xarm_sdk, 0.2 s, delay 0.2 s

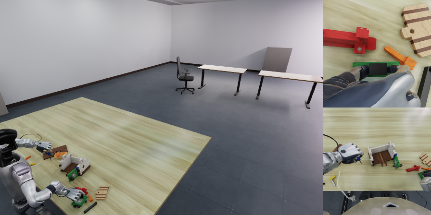R 209 -319 39, 51 0 -86, 29 -94 17, 23, tips -5 78 133, -2 115 132, -11 81 87, -26 81 86, -39 85 77. L 247 129 189, 10 -8 -99, 73 -67 13, 15, tips 4 82 132, 2 112 132, 12 82 88, 27 82 88, 40 85 79. Camera -206 -1270 1109, 76 50 -41, 55 -84 0
right.set_servo_cartesian([208.8, -319.1, 38.9, 168.7, -28.9, 22.6])
right.set_gripper_position(216)
right.move_thumb(-4.6, 77.9, 133.2)
right.move_index(-2.1, 114.7, 132.3)
right.move_middle(-11.5, 80.7, 86.5)
right.move_ring(-26.4, 81.3, 85.7)
right.move_little(-39.3, 84.9, 76.8)
left.set_servo_cartesian([246.8, 128.7, 189.2, 172.8, -0.3, 47.7])
left.set_gripper_position(141)
left.move_thumb(3.6, 81.8, 131.5)
left.move_index(2.3, 111.6, 132.4)
left.move_middle(11.7, 81.7, 87.9)
left.move_ring(26.8, 82.0, 88.0)
left.move_little(40.1, 85.5, 79.3)

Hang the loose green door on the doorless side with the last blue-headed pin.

right.set_servo_cartesian([200.6, -318.0, 53.5, 168.1, -29.4, 37.6])
right.set_gripper_position(0)
right.move_index(-2.3, 114.2, 132.2)
left.set_servo_cartesian([246.7, 128.5, 189.3, 172.8, -0.3, 47.7])
left.set_gripper_position(0)
left.move_thumb(3.5, 81.5, 131.6)
left.move_index(2.3, 111.7, 132.4)
left.move_ring(26.8, 82.0, 88.1)
